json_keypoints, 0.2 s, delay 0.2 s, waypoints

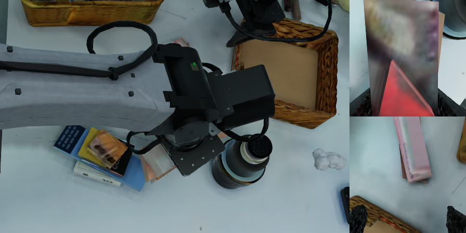R 298 -73 137, -7 35 -93, 96 28 3, 77. L 93 15 117, 15 -27 -95, -87 -49 0, 49. Camera -123 198 733, 37 -25 -89, -10 -97 23
{"right": {"points": [306.3, -114.9, 249.2, 251.6, -86.5, 135.5, 344.2, -59.0, 138.8]}, "left": {"points": [74.9, 46.8, 231.4, 62.7, -2.4, 117.3, 122.8, 31.5, 117.1]}}

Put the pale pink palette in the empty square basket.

{"right": {"points": [320.0, -51.8, 234.1, 257.9, -40.8, 121.2, 341.3, 7.5, 121.1]}, "left": {"points": [64.8, 53.9, 247.4, 59.3, 2.7, 134.3, 113.9, 36.5, 134.6]}}
